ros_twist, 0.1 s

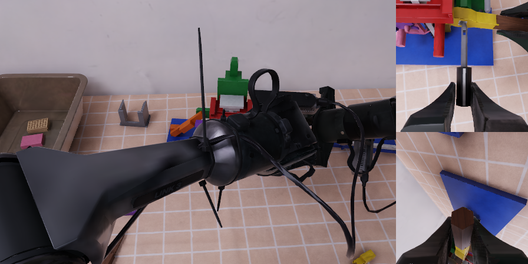R 450 -155 74, 51 56 -65, -85 19 -49, 18. L 358 -75 101, 50 -6 -86, -11 -99 1, 17. Camera 14 18 543, 68 2 -73, -1 -100 -3

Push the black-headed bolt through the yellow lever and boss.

right_twist: {linear: {x: 0.000, y: 0.000, z: 0.000}, angular: {x: 0.00, y: 0.00, z: 0.00}}
right_gripper: {position: 0.004}
left_twist: {linear: {x: -0.001, y: -0.003, z: -0.006}, angular: {x: 0.00, y: 0.00, z: 0.00}}
left_gripper: {position: 0.002}
